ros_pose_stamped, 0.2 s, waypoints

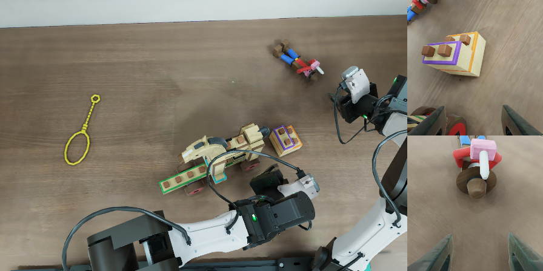R 459 -355 58, 72 39 -57, 56 -82 15, 41. L 222 -159 89, 70 -37 -60, -70 -50 -51, 42. Camera 29 31 896, 35 -1 -94, -3 -100 0
right_pose: {position: {x: 0.4590, y: -0.3550, z: 0.0583}, orientation: {x: -0.837, y: -0.295, z: -0.455, w: 0.073}}
right_gripper: {position: 0.0412}
left_pose: {position: {x: 0.2221, y: -0.1594, z: 0.0894}, orientation: {x: -0.745, y: 0.498, z: -0.442, w: 0.044}}
left_gripper: {position: 0.0425}

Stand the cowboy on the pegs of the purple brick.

right_pose: {position: {x: 0.4764, y: -0.3453, z: 0.0620}, orientation: {x: -0.814, y: -0.317, z: -0.478, w: 0.090}}
right_gripper: {position: 0.0415}
left_pose: {position: {x: 0.2222, y: -0.1594, z: 0.0896}, orientation: {x: -0.744, y: 0.498, z: -0.443, w: 0.044}}
left_gripper: {position: 0.0426}
